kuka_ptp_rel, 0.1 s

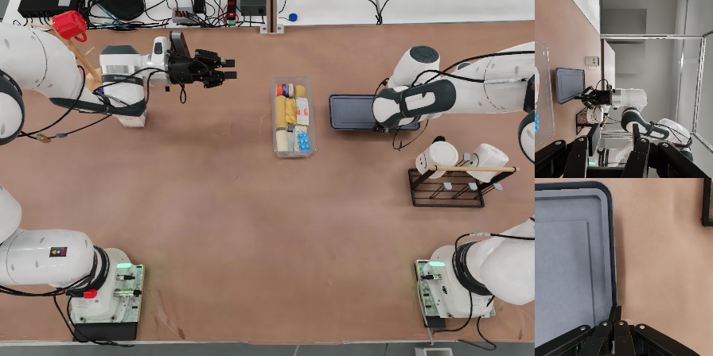R joints 32 16 -11 -136 10 152 104, 469 -347 60, -2 2 -100, -100 2 2, 2. L joints 1 22 -19 -121 -97 105 54, 528 129 302, 1 -100 0, 1 0 100, 44. Camera -85 18 1038, 36 1 -93, 0 -100 -2

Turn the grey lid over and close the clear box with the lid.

R: PTP_REL {A1 0.11, A2 -0.73, A3 0.47, A4 1.07, A5 -0.63, A6 -1.80, A7 -2.13}
R: GRIP(0.4)
L: PTP_REL {A1 -0.14, A2 0.14, A3 -0.08, A4 0.14, A5 -0.13, A6 0.18, A7 0.04}
L: GRIP(44.1)
